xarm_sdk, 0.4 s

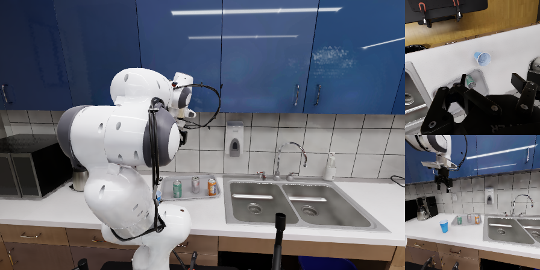R 382 20 435, 9 27 -96, 17 95 28, 87. Camera -454 -185 736, 96 5 -27, 5 -100 0
arm.set_servo_cartesian([381.5, 19.5, 435.4, 163.9, 2.0, 169.0])
arm.set_gripper_position(850)

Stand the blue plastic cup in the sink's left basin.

arm.set_servo_cartesian([390.2, 36.1, 409.6, 168.0, 2.1, 170.2])
arm.set_gripper_position(435)
